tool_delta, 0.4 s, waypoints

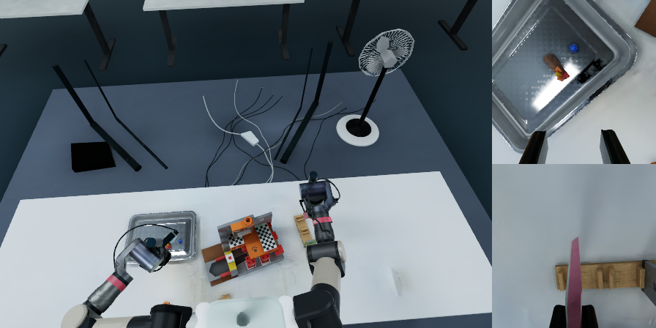R 296 1275 616, 12 99 8, 15 6 -99, 10. L -390 1257 414, -3 94 35, 76 25 -61, 46. Camera 1426, -1 82 57, 100 2 0

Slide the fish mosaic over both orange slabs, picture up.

R560520507502551516490 L499499499500500500501
